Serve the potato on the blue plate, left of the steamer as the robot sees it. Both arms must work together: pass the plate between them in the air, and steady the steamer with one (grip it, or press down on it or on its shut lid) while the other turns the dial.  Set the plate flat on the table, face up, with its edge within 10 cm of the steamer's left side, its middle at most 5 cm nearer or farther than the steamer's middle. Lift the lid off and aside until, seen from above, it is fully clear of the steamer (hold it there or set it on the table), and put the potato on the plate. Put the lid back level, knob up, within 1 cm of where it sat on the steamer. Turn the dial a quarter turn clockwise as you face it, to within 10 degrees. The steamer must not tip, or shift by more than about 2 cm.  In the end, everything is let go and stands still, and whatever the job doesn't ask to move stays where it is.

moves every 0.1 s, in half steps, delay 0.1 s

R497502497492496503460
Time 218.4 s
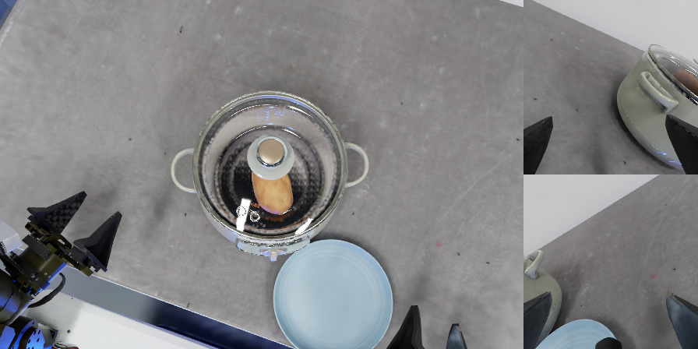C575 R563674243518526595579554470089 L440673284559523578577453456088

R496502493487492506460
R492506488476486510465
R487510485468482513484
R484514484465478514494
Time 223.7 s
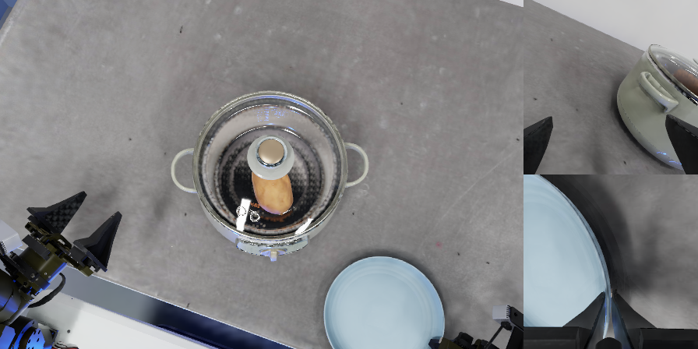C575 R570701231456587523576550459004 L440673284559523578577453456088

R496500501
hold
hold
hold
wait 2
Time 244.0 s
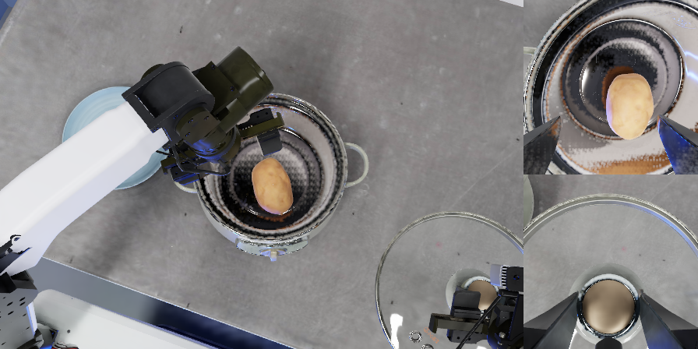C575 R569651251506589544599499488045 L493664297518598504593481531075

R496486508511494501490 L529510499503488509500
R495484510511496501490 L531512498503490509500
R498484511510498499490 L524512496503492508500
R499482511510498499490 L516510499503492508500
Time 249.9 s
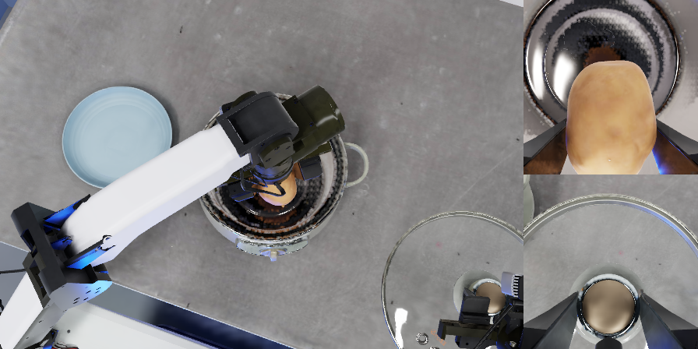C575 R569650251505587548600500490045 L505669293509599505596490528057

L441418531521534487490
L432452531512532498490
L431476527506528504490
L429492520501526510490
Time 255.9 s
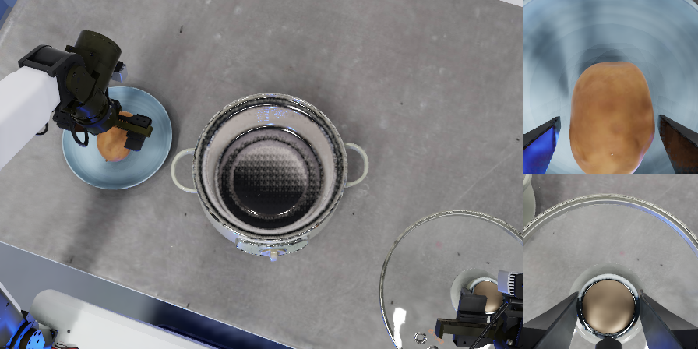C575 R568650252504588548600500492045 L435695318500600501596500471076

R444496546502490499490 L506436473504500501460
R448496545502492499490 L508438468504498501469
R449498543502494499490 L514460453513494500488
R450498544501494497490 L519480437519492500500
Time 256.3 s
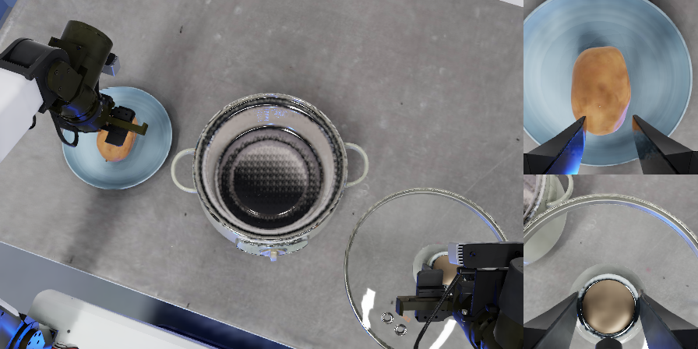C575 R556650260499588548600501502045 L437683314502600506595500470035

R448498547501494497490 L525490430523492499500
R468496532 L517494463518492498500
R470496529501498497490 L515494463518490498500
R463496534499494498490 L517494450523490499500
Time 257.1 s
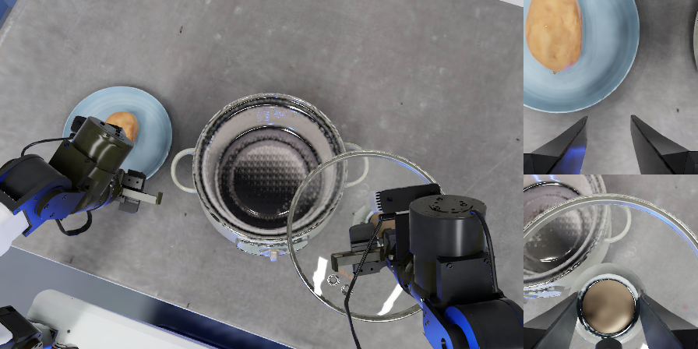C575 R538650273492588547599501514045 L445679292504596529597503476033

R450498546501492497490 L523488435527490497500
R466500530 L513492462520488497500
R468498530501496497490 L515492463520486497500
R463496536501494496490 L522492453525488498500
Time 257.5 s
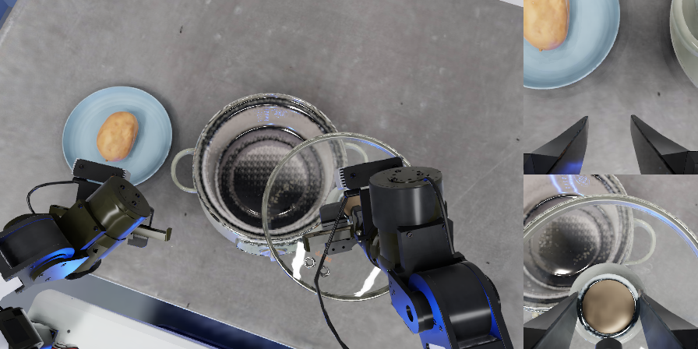C575 R529650280489588547598502520045 L450678281505591541598505479033

R450498544501492497490 L526490440528488497500
R465502527 L511492465521486499500
R467502526499494498490 L518492471522486497500
R461498534499494496490 L532492462527486497500
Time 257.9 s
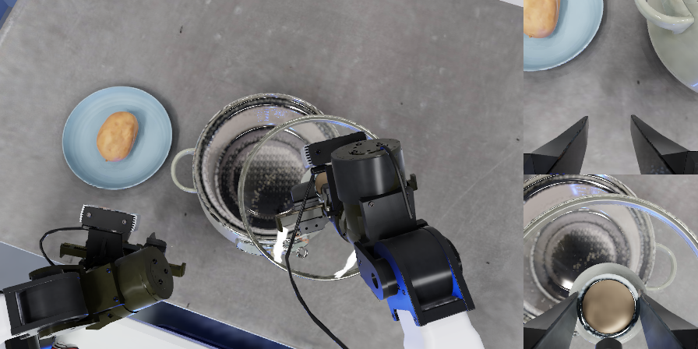C575 R521649286486588546597501526045 L455677272505585552598506482033

R448498547501492496490 L545490453530486496500
R467502526499494498490 L525492475522488497500
R470508523499494498490 L530492483524488496500
R464508531499492496490 L546492480528488495500
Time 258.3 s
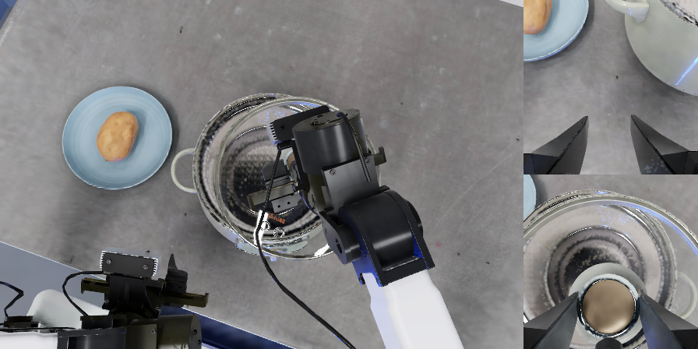C575 R512649293484587546595502531045 L463676264503577563599506487033

R451510544501490496490 L562496471532488494500
R468512525501492496490 L537492483523490494500
R484522510 L537494492524492496500
R492528507 L552494491527492497500
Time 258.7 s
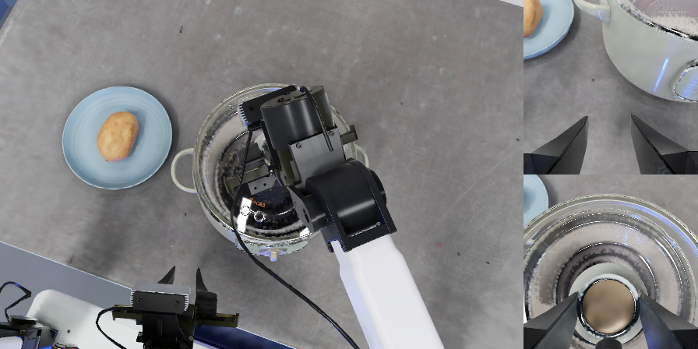C575 R504651299481587545593501537045 L473677259502568573600504493033

R492536513 L569498485529492499500
R494526513 L542494492523494499500
R499514509 L541496497523494499500
R504504505 L554496497527494497500
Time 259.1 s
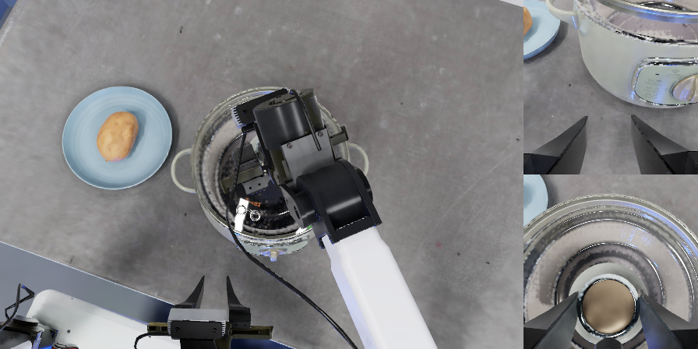C575 R503656300481588544593501537045 L484677256500559581600503497033

R504502505 L563500493529494499500
R503502503 L541496497523496501500
R503502503 L534498506522498501500
R503502501 L531500511519498500500
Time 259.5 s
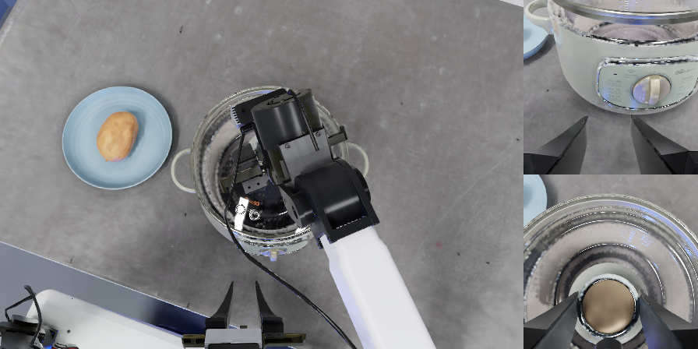C575 R503656300482588545593500537045 L495678254498548588600501501033

L531502511517498501500
L525500511516498503500
L520498510514500504500
L513500508514500504500
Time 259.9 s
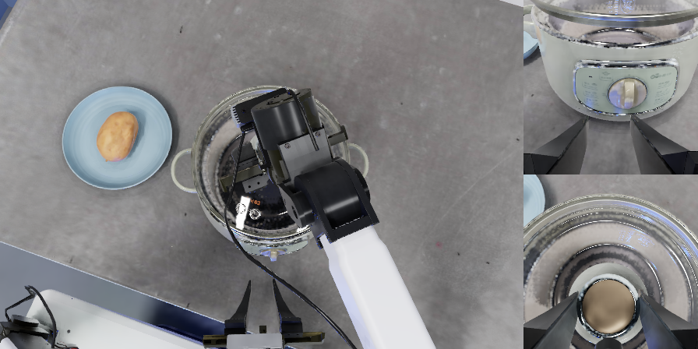C575 R503656300483588545593500536045 L501679255497542591600499503033

L511498509511500502500
L511500507511500502500
L513500506509500503500
L513500506510500505500
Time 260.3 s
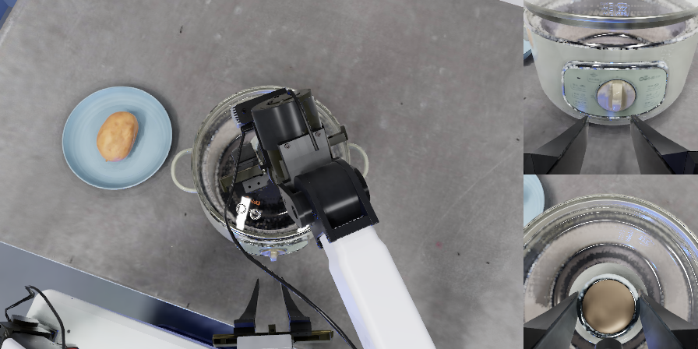C575 R503656300483588545593500536045 L504680256497538592600498504033

L506498506508500506500
L500498506508502506500
L497498505506502504500
L497498505506502504500
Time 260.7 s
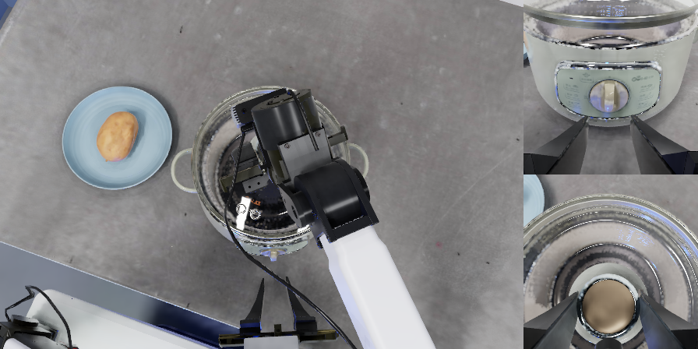C575 R503656300483588545593500536045 L506680256496536593600499505033

L497498503506502504500
L497498505506502504500
L497500503
hold
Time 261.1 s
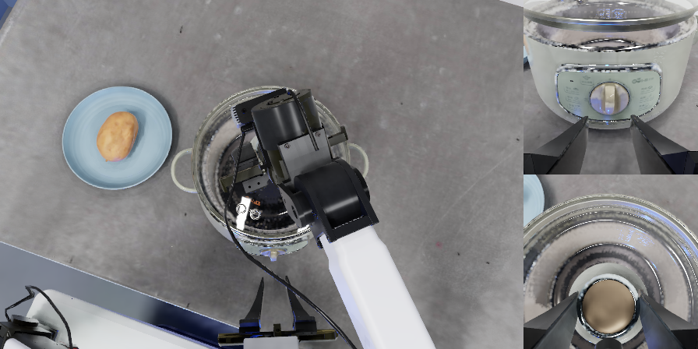C575 R503656300483588545593500536045 L505679256496534594600499504033

hold
hold
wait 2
R500508500 L499502504502500499500
R500518500 L501504510504500501500
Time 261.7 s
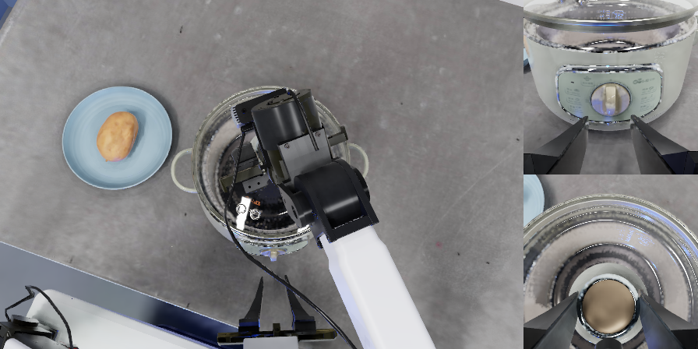C575 R503657300483588545593500536045 L505680257496533594600500504033

R500520500 L502510518511500501500
R500516500 L501512523515500499500
R500512500 L501510523513500500500
R500514500 L501506521510500499500
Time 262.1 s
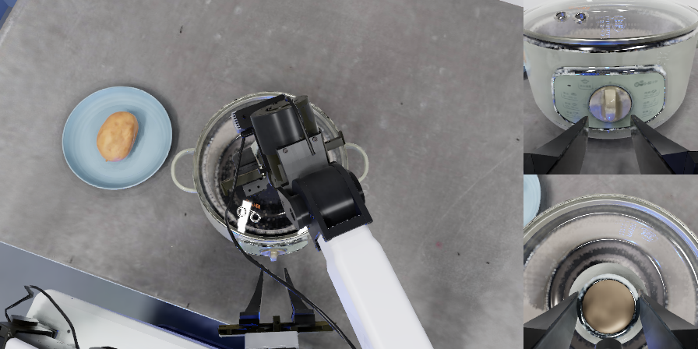C575 R503661300483588545593500536045 L505682260496527596600501504033

R502512499 L500502513
R501516496 L501502508
R502522493 L501502508
R501524491 L501504508
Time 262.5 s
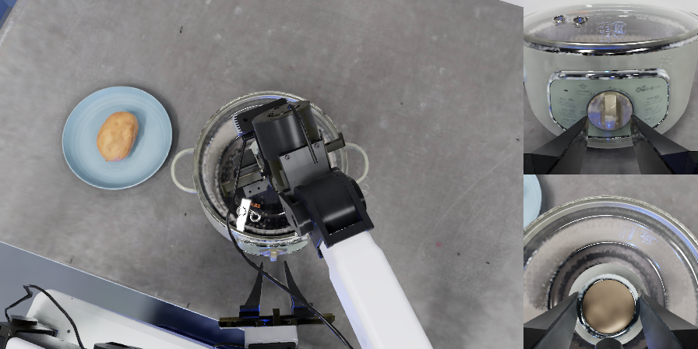C575 R503661300482586547593500536045 L505682263496524597600501504033

R502530489493500498490 L501502508
R504534488491500499490 L503498508
R504538486491500497490 L501498510
R504538486491500497490 L502496506499500498468
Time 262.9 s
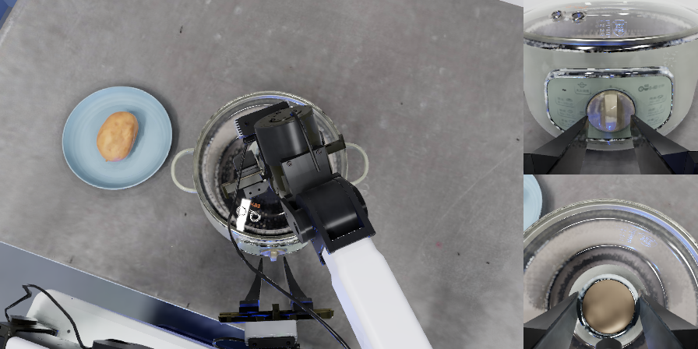C575 R503661301481585550593500536045 L505683264496523597600501504033

R506536485488500496490 L503496501499500498468
R505536484486500496490 L502496499499500498481
R504536482485500494490 L502496499499500498485
R505536484485500494490 L502496499499500498485
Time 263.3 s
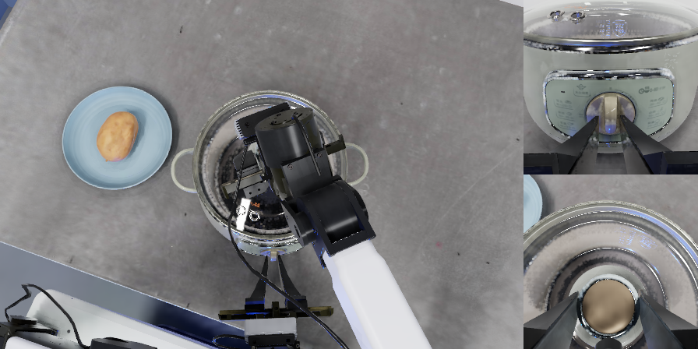C575 R503661301481584551593500536045 L505683265496523597600501504016

R505538484485500494490 L502496499499500498485
R504536482486498496490 L502496499
R505532484488498496490
R505532484488498496490
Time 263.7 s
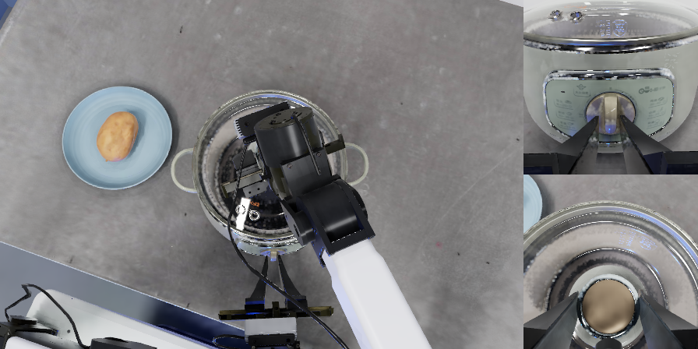C575 R503661301481584551593499536045 L505683265496524597600501504016

R505532484488500496490
R505532484488500496490
R505532484488500496490
R505532484486500496490
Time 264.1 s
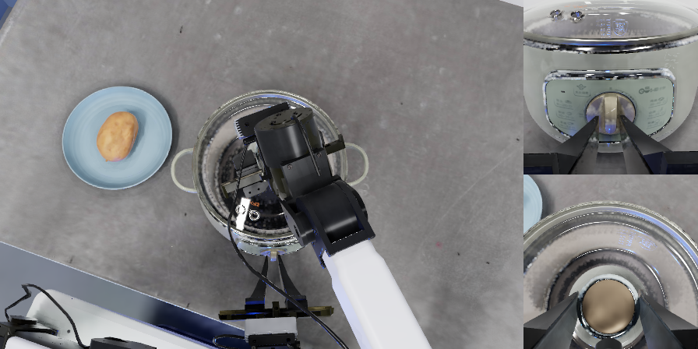C575 R503661301481584551593499536045 L505683265496524597600501504016

R505532484486500496490
R505532484486498496490 L500498500499504515490
R505532484488498496490 L502498499499508530490
R505532484488500496490 L502498499498516558490
R505532484488498496490 L503498501498520577490
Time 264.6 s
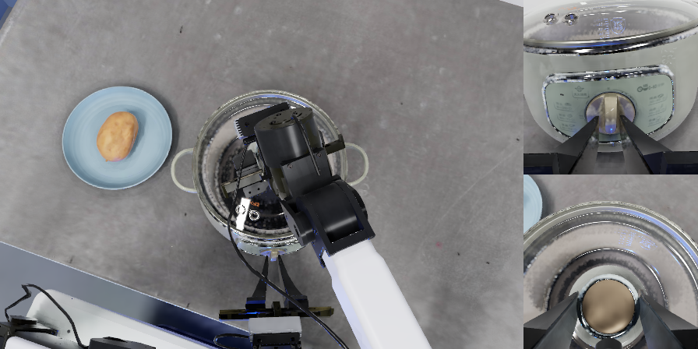C575 R503661301481584551593499536045 L505683265495525597599512502016

R505532484486498496490 L503498501499526591490
R505532484486498496490 L503498501499528597490
R505532484486498496490 L504498501498528602490
R505530484488500496490 L504500501499528604490
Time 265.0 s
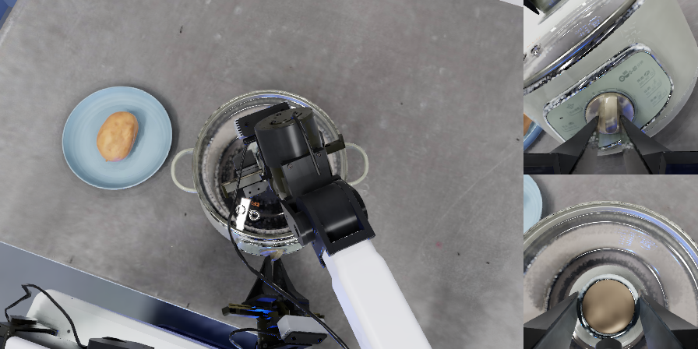C575 R503661301481584551593500536045 L504683265495526596578561488016

R505530484488500496490 L505500503498528602490
R505530484488500496490 L505500503499528597490
R505530484488500496490 L505502503500524582490
R505530484488500496490 L505502503500522568490
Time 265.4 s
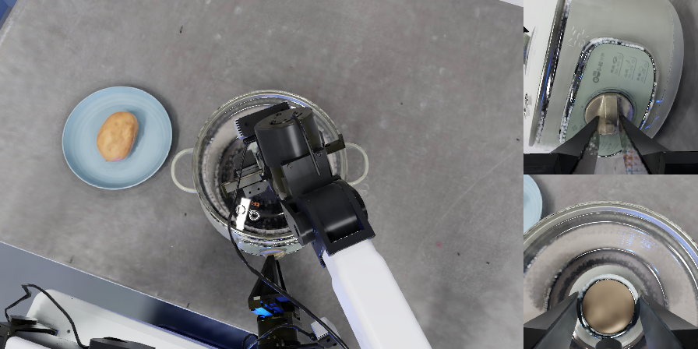C575 R503661301481584551593500536045 L504682265494526596528593477015

R505530484488500496490 L505504503501514540490
R505530484488500496490 L505504503501506516490
R505530484488500496490 L505506503
R505530484488500496490 L505504503
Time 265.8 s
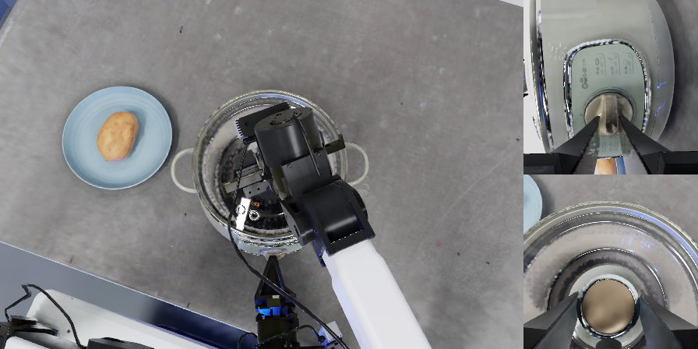C575 R503661301481584551593499536045 L504682265495525597503597475015

R505530484488500496490 L505504503
R505530484488500496490 L505504503
R505530484488500496490 L505504503
R505530484488500496490 L503504503
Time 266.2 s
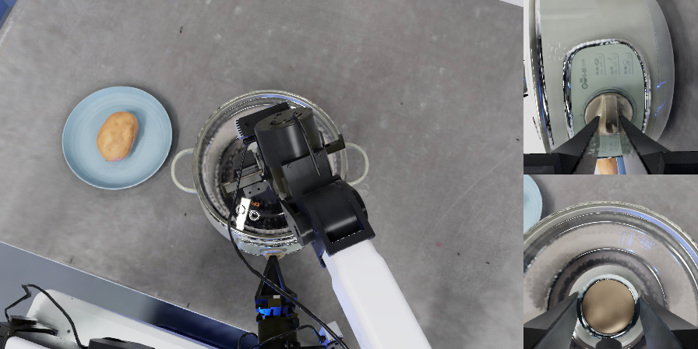C575 R503661301481584551593499536045 L504682265495525597502597475015

R505530484488498496490 L503502501
R505530484488500496490 L503502501
R503514491488500496490 L503502501504502499524
R499498498488500496490 L504502499501502497524
R499494498488498496490 L499502490500500500519
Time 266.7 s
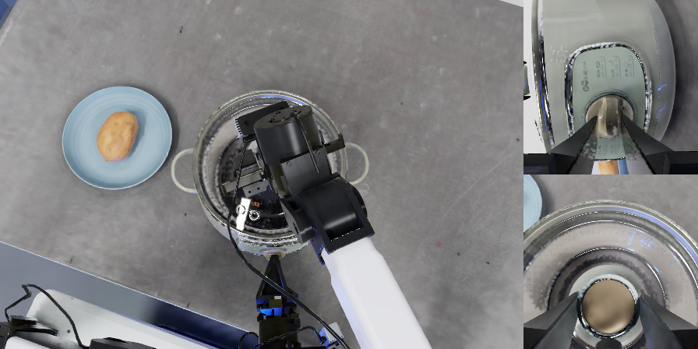C575 R503661301482585549593499536045 L505682265497523597503597477026

R501492496493500498490 L492504482495496504500
R501494496 L490500472493496504500
R501494496 L489498466489496504500
R499494498500500500527 L487498467485494505500
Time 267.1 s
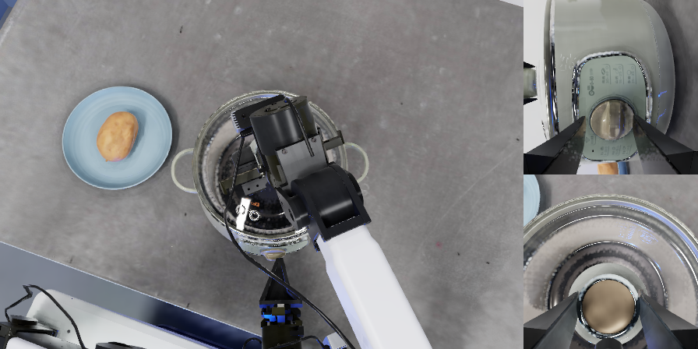C575 R503661301483587545593499536045 L507680262499522597505597478037

R501492497500500500527 L485498469480494504500
R503480491500500500523 L486496471480494504500
R504464488503500501506 L488494470480496504500
R506446481 L488496470480496504500
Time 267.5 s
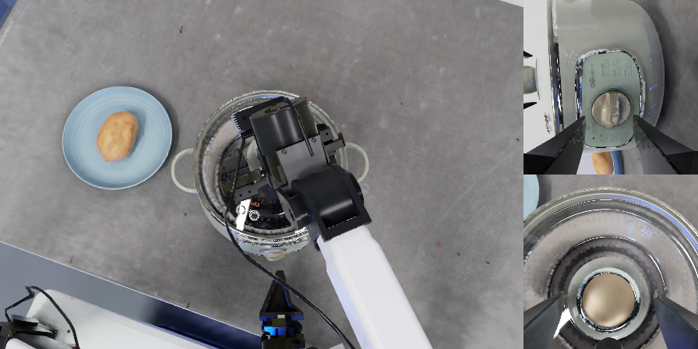C575 R503661299484589543593499536070 L507679257499529596505596471037

R508436478 L487498475480496504500
R508442478 L487498479482496504500
R506464485 L489502485487496504500
R504470488 L488504489491496505500
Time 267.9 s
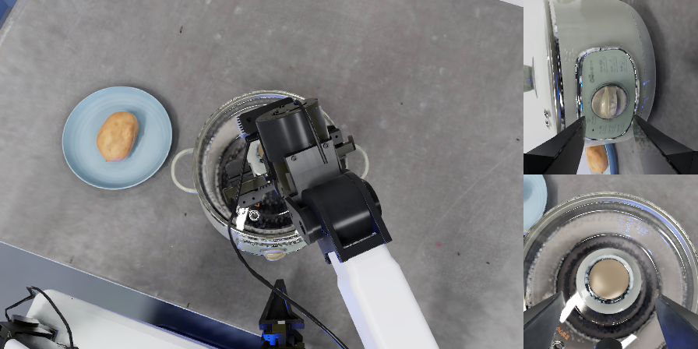C575 R505652296484588544593500536070 L507677254499536593505593464037

R503468491 L487506492493496504500
R503464491 L487506494494496506500
R504466492 L487506494493496504500
R504472492 L487508494493496504500
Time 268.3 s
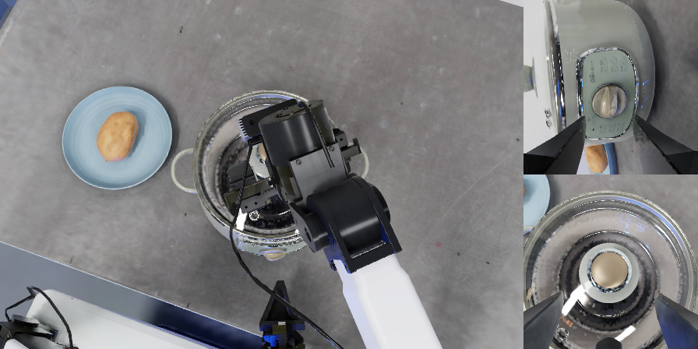C575 R505649294484588544593500536070 L507677254498537593505593464037

R502472493 L490506495495496504500
R502472493 L494502496
R502472493
R503476497
